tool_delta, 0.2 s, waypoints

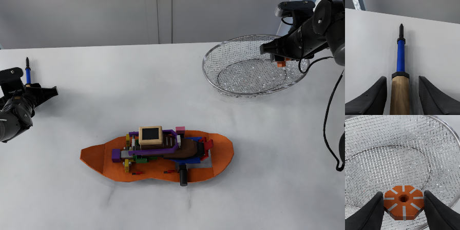R 284 518 531, -4 89 46, 99 0 10, 46. L -403 620 505, -28 49 82, 95 2 32, 38. Camera 643, 0 83 56, 100 0 0

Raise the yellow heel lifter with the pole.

R500500500500500500454 L485497504500497500462
